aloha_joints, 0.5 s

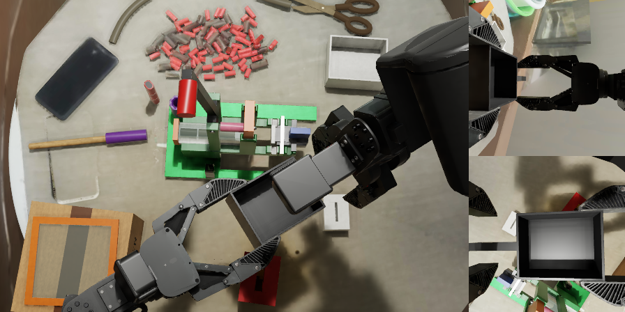R joints -139 -45 144 -143 -57 42 30, 294 -160 224, -3 9 -100, 94 34 0, 61. L joints 32 18 -16 -137 -3 13 -49, 258 -53 242, 33 -93 -15, -94 -34 0, 76. Camera 176 -3 1005, 20 -4 -98, -20 -98 0
[0.563, 0.307, -0.271, -2.385, -0.059, 0.220, -0.853, 0.71, -2.420, -0.782, 2.521, -2.494, -0.994, 0.725, 0.525, 0.57]

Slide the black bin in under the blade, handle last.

[0.553, 0.350, -0.277, -2.173, 0.071, -0.074, -0.817, 0.32, -2.420, -0.782, 2.521, -2.494, -0.994, 0.725, 0.525, 0.57]
